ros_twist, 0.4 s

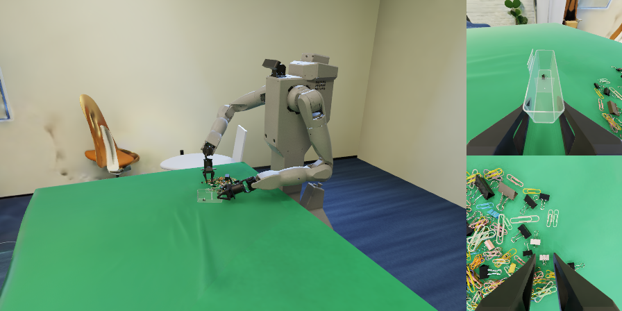R 525 -95 14, 6 33 -94, 98 -20 -1, 30. L 532 151 39, 87 -32 -37, -34 -94 0, 43. Camera 1001 1703 879, -32 -88 -34, -94 34 0

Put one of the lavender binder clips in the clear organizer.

right_twist: {linear: {x: -0.001, y: 0.000, z: 0.003}, angular: {x: 0.01, y: 0.03, z: -0.02}}
right_gripper: {position: 0.007}
left_twist: {linear: {x: 0.000, y: 0.000, z: 0.000}, angular: {x: 0.00, y: 0.00, z: 0.00}}
left_gripper: {position: 0.037}
